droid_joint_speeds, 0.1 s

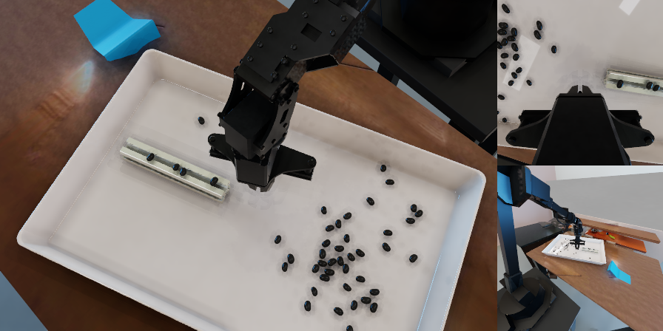R joints 6 19 11 0 62 -27, 341 32 36, -3 0 -100, 53 -85 -1, 5. Camera 516 209 533, -31 -35 -89, -74 67 0

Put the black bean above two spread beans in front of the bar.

[-0.55, 0.21, -0.36, -0.02, 0.16, -0.15, 0.98]
